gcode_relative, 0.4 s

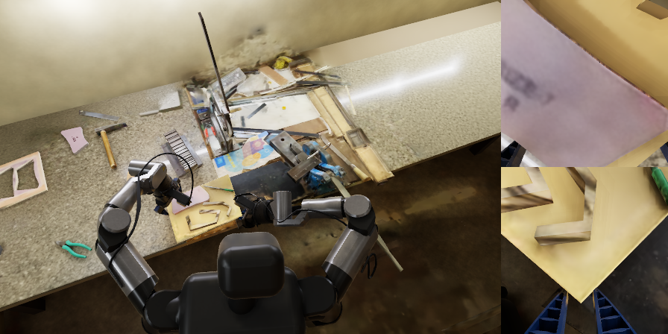R 387 -14 45, 29 54 -79, 88 -48 -1, 21. L 466 278 49, -3 -14 -99, -88 48 -4, 101. Camera -106 -23 1255, 52 -3 -86, -7 -100 -1

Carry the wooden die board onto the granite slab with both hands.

T1 G91 G1 X-4.9 Y22.6 Z-0.1 A-0.1 B-0.1 C-0.5 S17.0
T2 G91 G1 X-2.7 Y23.7 Z-0.9 A-0.1 B-0.1 C-0.4 S100.6
